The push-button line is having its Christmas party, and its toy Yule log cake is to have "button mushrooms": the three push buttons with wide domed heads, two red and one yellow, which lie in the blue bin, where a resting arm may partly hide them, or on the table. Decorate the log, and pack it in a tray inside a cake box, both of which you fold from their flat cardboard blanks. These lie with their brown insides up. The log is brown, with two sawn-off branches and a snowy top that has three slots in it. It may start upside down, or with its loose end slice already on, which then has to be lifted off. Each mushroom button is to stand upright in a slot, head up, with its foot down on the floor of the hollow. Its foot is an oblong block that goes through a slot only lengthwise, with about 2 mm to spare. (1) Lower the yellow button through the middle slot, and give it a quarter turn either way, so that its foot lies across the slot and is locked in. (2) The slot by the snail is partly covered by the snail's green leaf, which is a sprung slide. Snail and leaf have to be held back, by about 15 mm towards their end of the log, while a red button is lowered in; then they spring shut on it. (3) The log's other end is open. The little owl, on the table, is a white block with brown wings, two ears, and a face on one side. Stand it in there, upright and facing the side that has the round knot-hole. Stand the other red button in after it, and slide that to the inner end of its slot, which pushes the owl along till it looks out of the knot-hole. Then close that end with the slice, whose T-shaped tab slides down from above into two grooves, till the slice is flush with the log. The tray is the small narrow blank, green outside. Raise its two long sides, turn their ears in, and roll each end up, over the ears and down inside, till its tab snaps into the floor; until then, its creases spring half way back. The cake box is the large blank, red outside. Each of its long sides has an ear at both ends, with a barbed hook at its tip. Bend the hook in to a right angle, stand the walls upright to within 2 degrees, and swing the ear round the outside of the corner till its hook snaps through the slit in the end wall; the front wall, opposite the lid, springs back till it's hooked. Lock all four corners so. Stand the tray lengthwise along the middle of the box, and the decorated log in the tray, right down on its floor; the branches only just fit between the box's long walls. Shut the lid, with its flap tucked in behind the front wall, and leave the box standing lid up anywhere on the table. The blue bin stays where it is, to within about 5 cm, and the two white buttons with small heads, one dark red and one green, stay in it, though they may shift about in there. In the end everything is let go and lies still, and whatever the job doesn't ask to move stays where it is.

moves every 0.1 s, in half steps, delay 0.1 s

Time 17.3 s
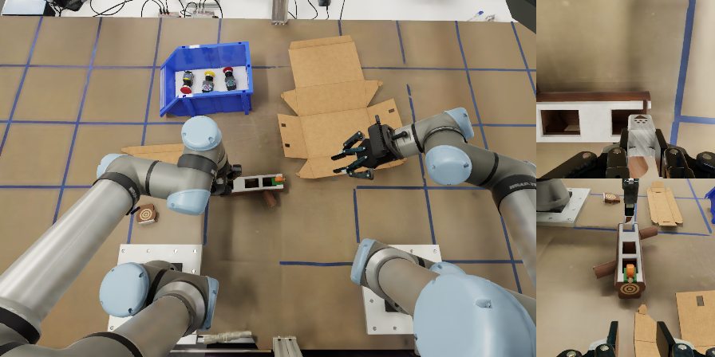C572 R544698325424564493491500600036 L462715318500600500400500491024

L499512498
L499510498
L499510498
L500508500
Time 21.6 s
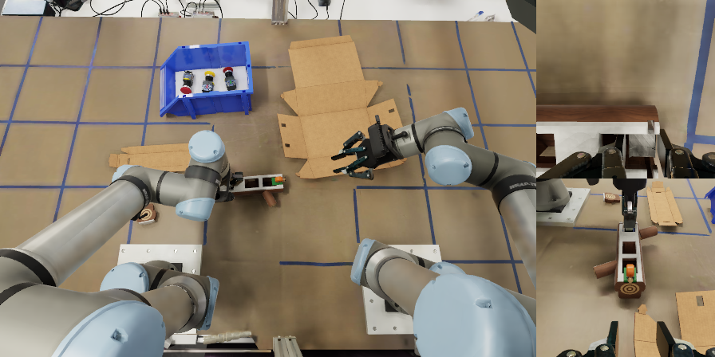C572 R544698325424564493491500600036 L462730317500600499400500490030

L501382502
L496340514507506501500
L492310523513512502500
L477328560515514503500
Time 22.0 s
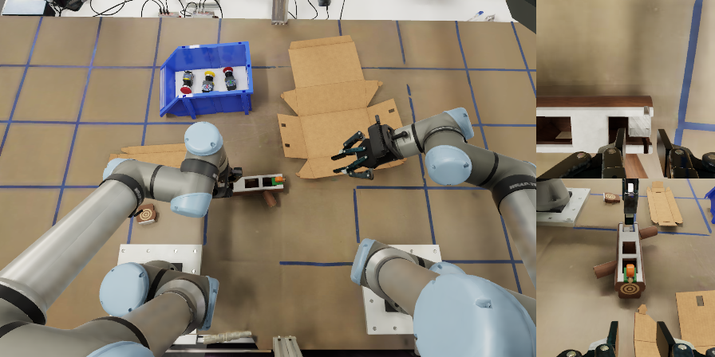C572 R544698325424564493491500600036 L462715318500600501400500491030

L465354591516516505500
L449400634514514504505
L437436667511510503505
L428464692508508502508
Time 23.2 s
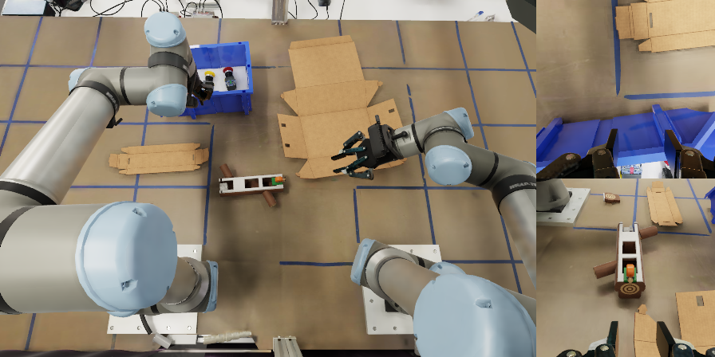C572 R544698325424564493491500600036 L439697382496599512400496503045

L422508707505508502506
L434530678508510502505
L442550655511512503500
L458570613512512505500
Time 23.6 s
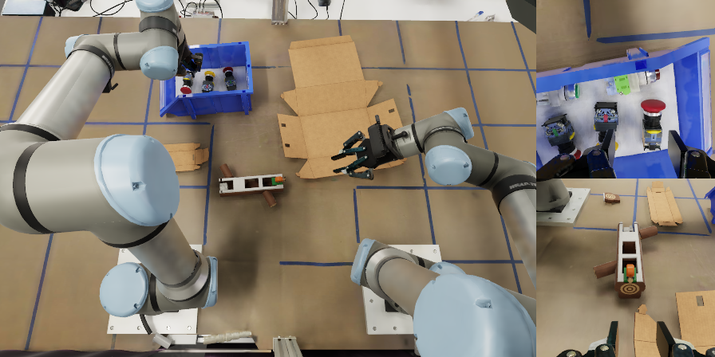C572 R544698325424564493491500600036 L430699405496599515400495506051

L471582579514512506500
L482574548512510505500
L490564528509510504500
L494544514506506503500
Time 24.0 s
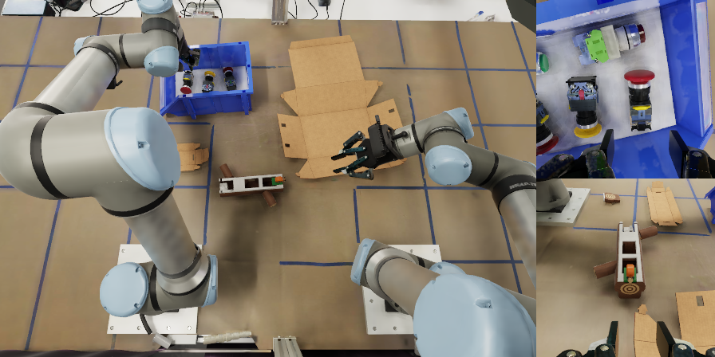C572 R544698325424564493491500600036 L426708414495598520401493510051

L497528506
L497514504
L498506501
hold
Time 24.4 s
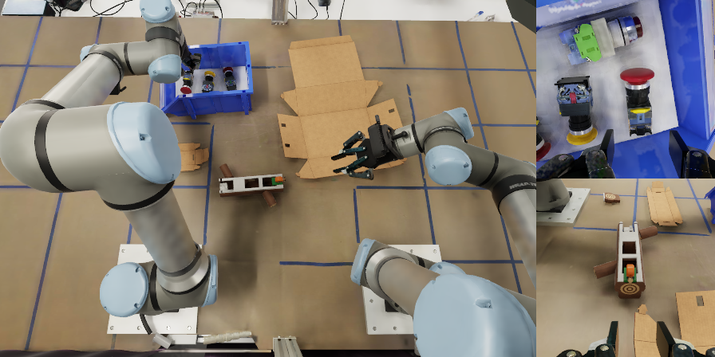C572 R544698325424564493491500600036 L426711415494597522401492512051

hold
hold
hold
L497500504500494500493
L497498506500488500493
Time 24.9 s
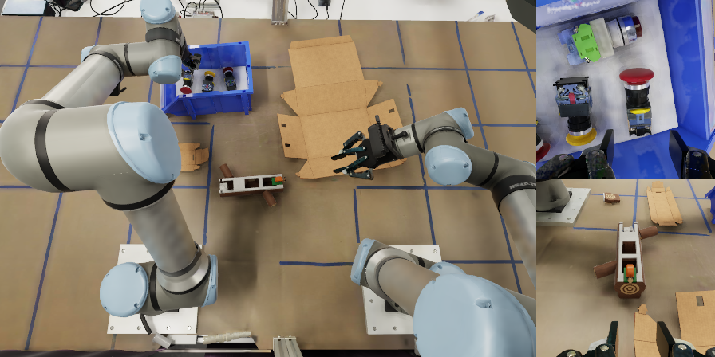C572 R544698325424564493491500600036 L426711415494597522401491512051

L497498506500488500493
L498496505500490500490
L499498503500494500500
hold
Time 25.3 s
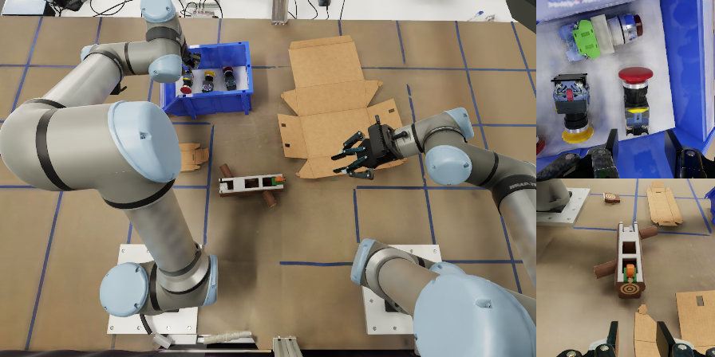C572 R544698325424564493491500600036 L425711416493597522401491507044

hold
hold
hold
hold
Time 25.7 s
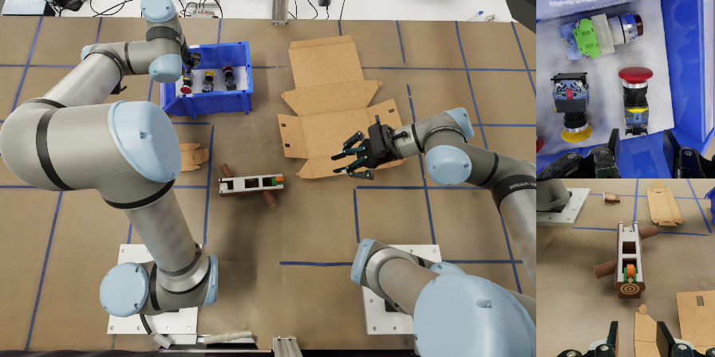C572 R544698325424564493491500600036 L425711416493597522401491507041

L501510502
L501520502
L498548501
L498574501
L497582499
L496582497
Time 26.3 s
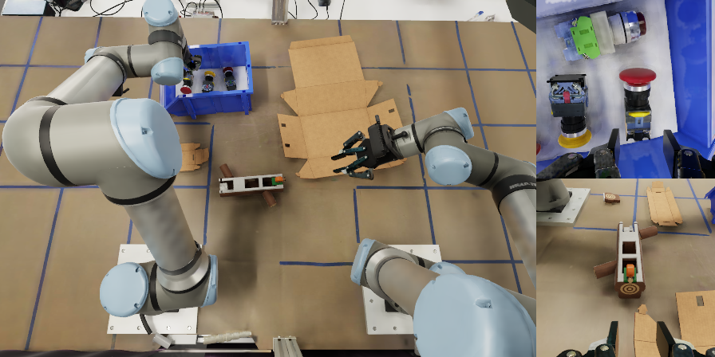C572 R544698325424564493491500600036 L425717416493597522401491507041

L495572498
L495564498
L496550497
L497538499
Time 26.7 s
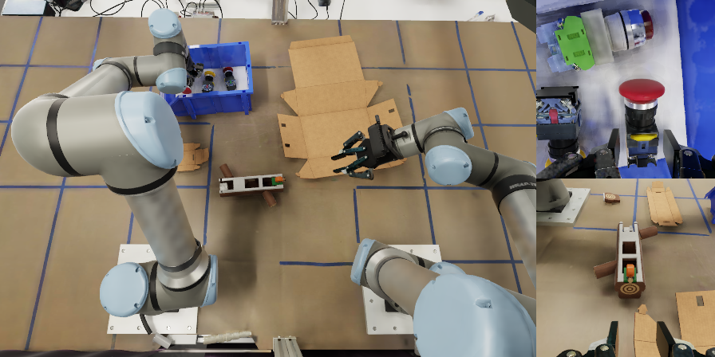C572 R544698325424564493491500600036 L425726416493597522401491506041

L497526499
L497516499
L499508498497500499460
L499504498497500499460
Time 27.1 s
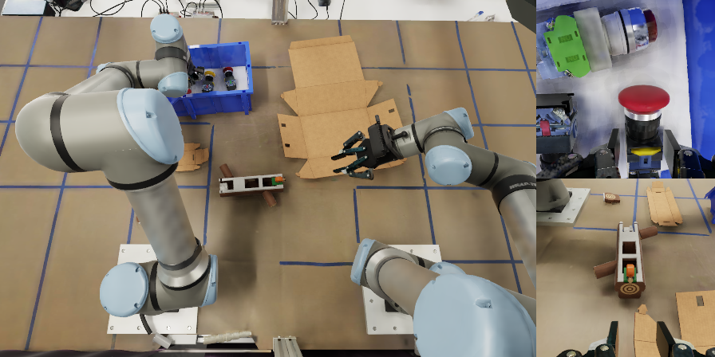C572 R544698325424564493491500600036 L425728416493597522401491506041

L499502498499500498460
hold
L500498500500500500468
L500498500500500500471
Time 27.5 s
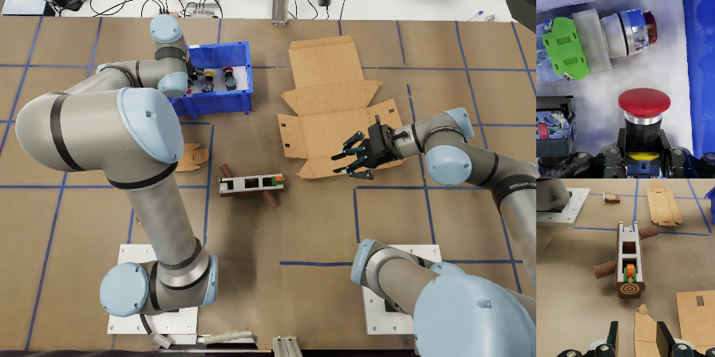C572 R544698325424564493491500600036 L425729416493598521401492506029

L500498500501500502471
L500498500501500502471
L500480500
L503464501
L504412500
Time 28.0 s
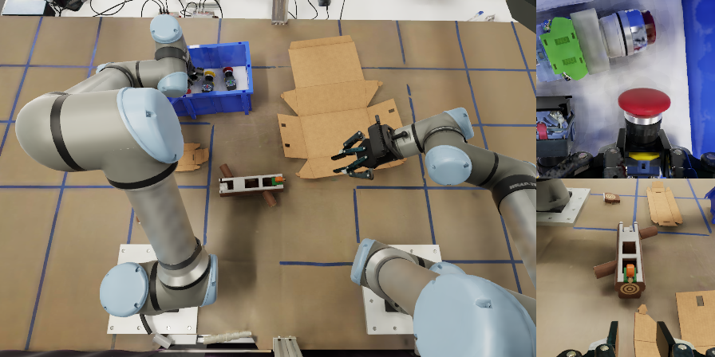C572 R544698325424564493491500600036 L425728416493598521401491507029

L507366501
L509320500
L512286501
L495276482492496493490
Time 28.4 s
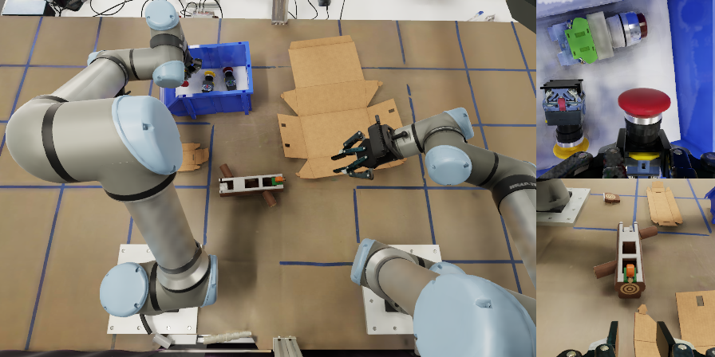C572 R544698325424564493491500600036 L425712416493598521401491507029

L478272467482492487490
L453324441457482475490
L432374423437474466490
L412424402419466459490
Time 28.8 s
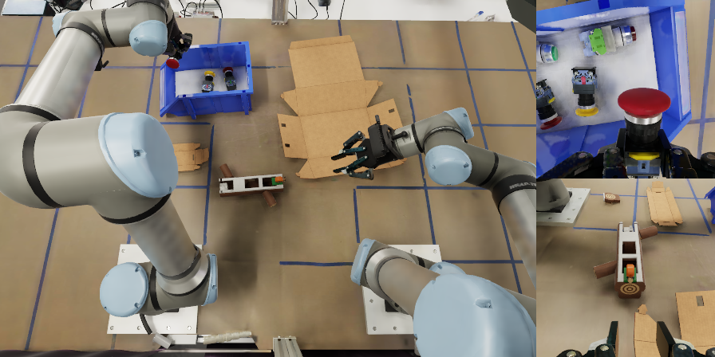C572 R544698325424564493491500600036 L422688412498599510400498503029

L397456387409462453490
L385476377401460455490
L381484373396460458490
L381492373394462461490
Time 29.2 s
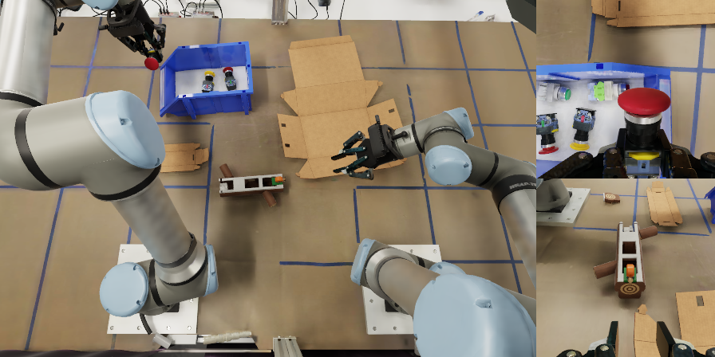C572 R544698325424564493491500600036 L409683399517595473402514485029

L382498375391464465490
L395528391395468469490
L406556403399472472490
L430610428407478479490
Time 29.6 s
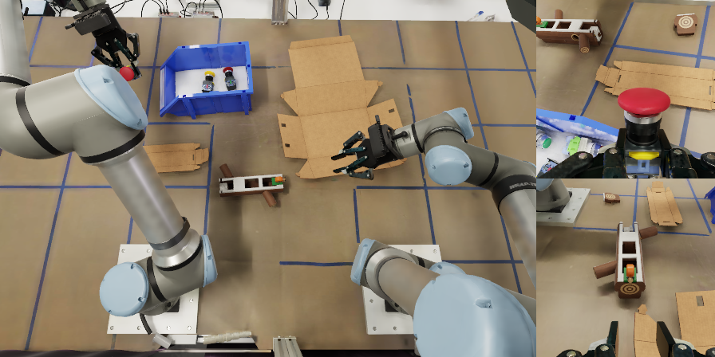C572 R544698325424564493491500600036 L396685384536571440408516464029

L450654448415482481490
L468694465422486485490
L478720475425488487490
L486710482435492489490
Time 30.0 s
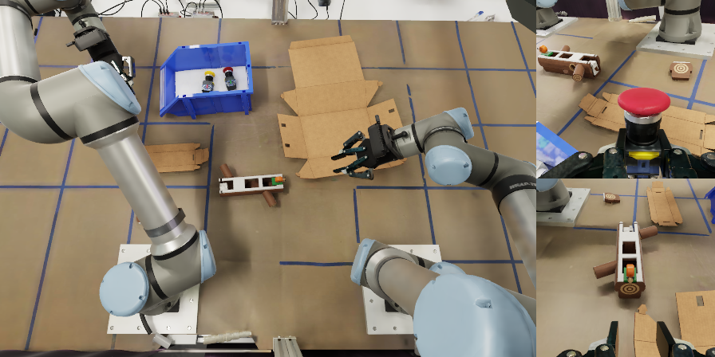C572 R544698325424564493491500600036 L390704379545544422412508453029

L491692487445494491490
L495648491462496493490
L497610495476496497490
L498574496486498499490
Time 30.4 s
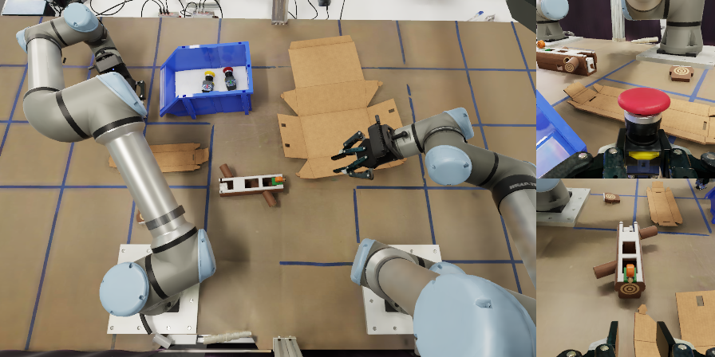C572 R544698325424564493491500600036 L389725377548525416413501450029

L499548498493498499490
L499530498
L500518500
L500510500
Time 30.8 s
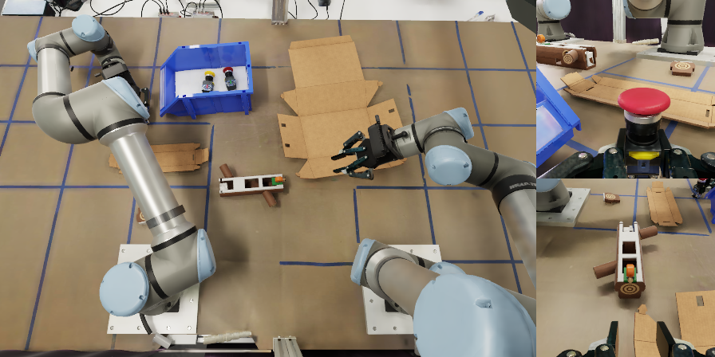C572 R544698325424564493491500600036 L389731377549522416413500450029

L500506500
L500504500500500500540
L500502500500500500540
L500502500500500500540
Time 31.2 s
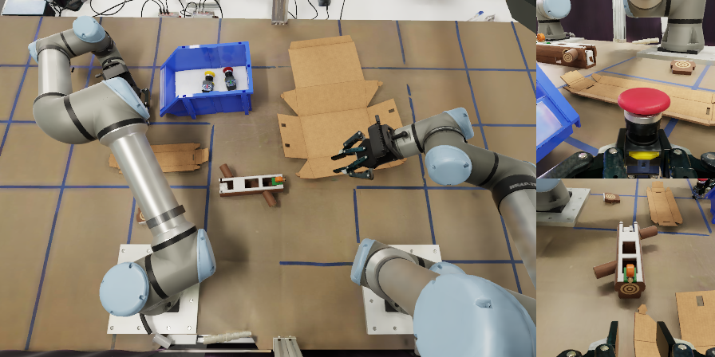C572 R544698325424564493491500600036 L389731377549522416414500450029

L500500500500500500540
L500500500500500500539
L500500500500500500523
L500500500500500500509
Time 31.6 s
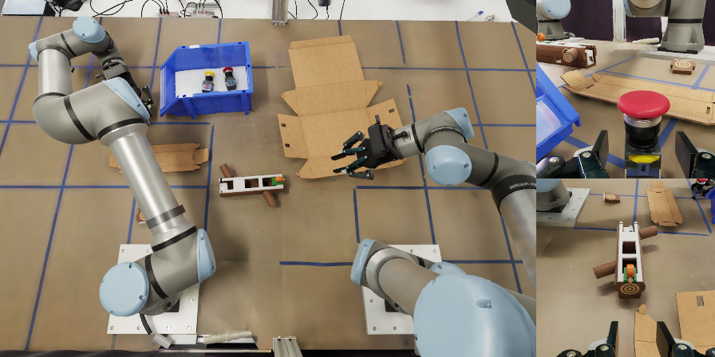C572 R544698325424564493491500600036 L389731377549522416414500450069

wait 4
L500496500504500503500
L500490500507500505500
L500478500517500511500
L498462501526500515500
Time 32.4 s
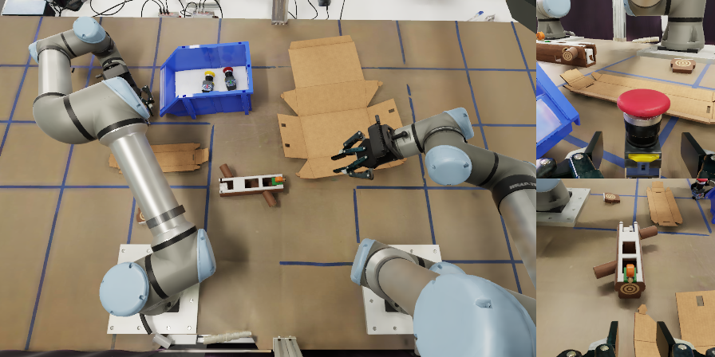C572 R544698325424564493491500600036 L389731377549524416414500450070

L498448501536500522500
L498440501545500526500
L498444501555500532500
L498454501562500535500
